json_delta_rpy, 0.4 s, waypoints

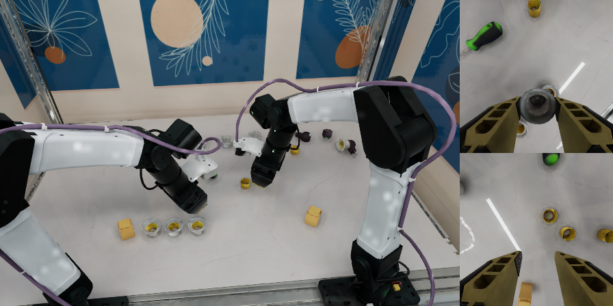R 309 -124 81, 12 20 -97, 90 -45 2, 46. L 230 68 92, 25 -29 -93, -80 -61 -3, 47. Camera -297 19 676, 77 -7 -64, -9 -100 0

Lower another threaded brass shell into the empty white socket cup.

{"right": {"position": {"x": 57.4, "y": -10.4, "z": -6.5}, "rotation": {"roll": 3.5, "pitch": -2.4, "yaw": -13.5}, "grip": 0.51}, "left": {"position": {"x": -12.2, "y": -58.9, "z": -6.4}, "rotation": {"roll": -2.9, "pitch": -2.5, "yaw": -13.7}, "grip": 0.47}}
